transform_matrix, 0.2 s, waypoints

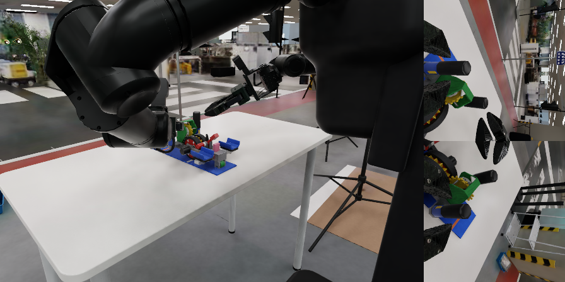R 490 -75 147, 61 61 -50, 71 -71 1, 40. L 487 101 137, 68 -69 -26, -71 -70 0, 37. Camera -232 644 403, 65 -68 -34, -72 -70 0
right matrix: 0.352 0.708 0.612 0.490 0.360 -0.706 0.610 -0.075 0.864 0.006 -0.503 0.147; gripper: 0.040
left matrix: 0.182 -0.711 0.679 0.487 -0.189 -0.703 -0.685 0.101 0.965 -0.004 -0.262 0.137; gripper: 0.037

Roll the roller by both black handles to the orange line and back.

right matrix: 0.351 0.717 0.602 0.503 0.369 -0.697 0.614 -0.060 0.860 0.007 -0.509 0.133; gripper: 0.041
left matrix: 0.183 -0.710 0.680 0.503 -0.186 -0.705 -0.685 0.087 0.965 -0.002 -0.261 0.129; gripper: 0.038
